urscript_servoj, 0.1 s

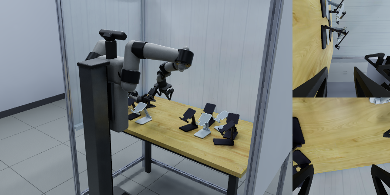R joints -73 64 -86 -132 -50 -8 -59, 353 -90 192, 36 3 -93, 13 99 9, 83. L joints -39 35 -64 -61 98 45 -64, 416 46 88, 10 -100 1, -1 1 100, 38. Camera -1053 -1133 821, 71 61 -34, 65 -76 0
servoj([-1.2727, 1.1233, -1.4967, -2.3082, -0.8662, -0.1449, -1.0303]) # right
rq_move(21) # right
servoj([-0.6764, 0.6169, -1.1172, -1.0612, 1.7077, 0.7791, -1.1139]) # left
rq_move(147) # left

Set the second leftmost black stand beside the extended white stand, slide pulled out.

servoj([-1.2329, 1.3442, -1.4727, -2.2685, -0.9869, -0.2320, -0.9166]) # right
rq_move(15) # right
rq_move(148) # left
